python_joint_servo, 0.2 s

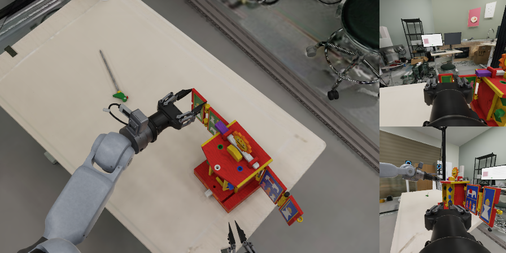R joints -60 63 -18 92 18 12 -20, 377 127 123, 47 88 -9, 88 -47 0, 16. L joints 75 -73 -56 -99 -15 16 20, 536 437 192, 97 0 -25, 0 -100 -1, 53. Camera 106 -6 1335, 28 31 -91, 74 -67 0
right.servo_j([-1.043, 1.094, -0.319, 1.605, 0.310, 0.217, -0.354])
right.gripper.move(0.016)
left.servo_j([1.310, -1.274, -0.972, -1.734, -0.258, 0.281, 0.348])
left.gripper.move(0.053)

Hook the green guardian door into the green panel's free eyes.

right.gripper.move(0.015)
left.servo_j([1.318, -1.246, -0.947, -1.726, -0.292, 0.267, 0.318])
left.gripper.move(0.038)
